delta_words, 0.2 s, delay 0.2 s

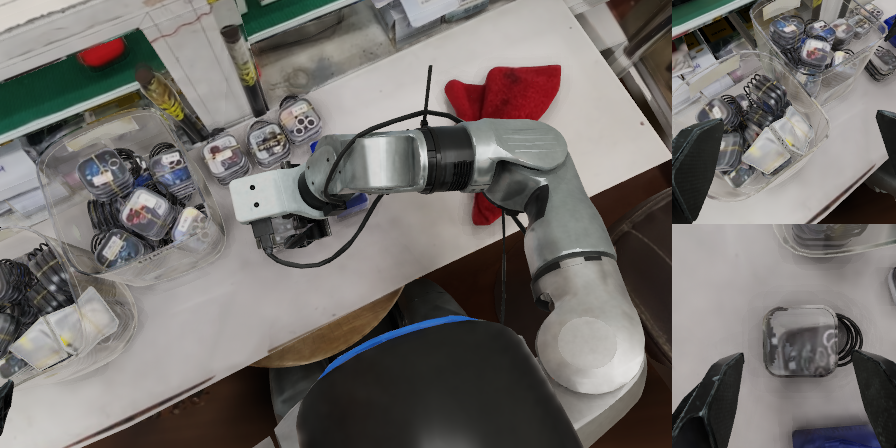R -68 649 130, -46 87 -16, -25 4 97, 60. L -321 464 -48, 15 59 79, 99 -2 -17, 82. Camera 719, 0 98 19, 100 0 0

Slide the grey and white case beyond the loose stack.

R left 7 down 2 away 1 tipaway 1 ccw 1 tipleft 1 close 1 L right 0
